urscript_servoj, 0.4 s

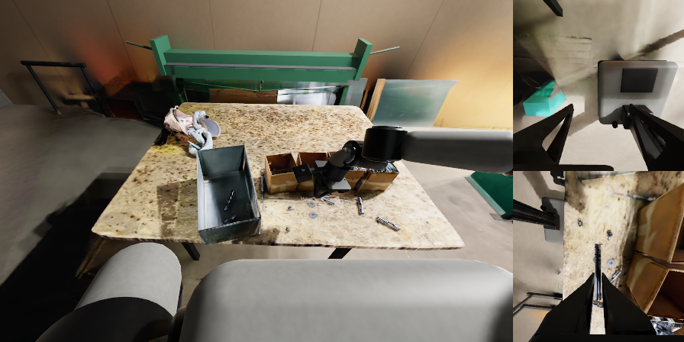R joints -60 65 -73 -129 4 43 -55, 395 -131 124, 1 17 -99, 99 13 3, 11. L joints 41 16 3 -89 -1 37 -6, 167 234 -341, 14 0 -99, 0 -100 0, 89. Torso joints 706. Base. Camera 63 60 564, 70 -1 -71, -1 -100 0
servoj([-1.0462, 1.1315, -1.2777, -2.2587, 0.0651, 0.7419, -0.9645]) # right
rq_move(224) # right
servoj([0.7213, 0.2873, 0.0608, -1.5576, -0.0098, 0.6432, -0.0995]) # left
rq_move(2) # left
set_torso([0.706])
set_base([0.000, 0.000, 0.0000])

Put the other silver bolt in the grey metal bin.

servoj([-1.1146, 0.8141, -1.2939, -2.2463, 0.0205, 0.8826, -1.0723]) # right
rq_move(255) # right
rq_move(3) # left
set_base([0.000, 0.000, 0.0004])
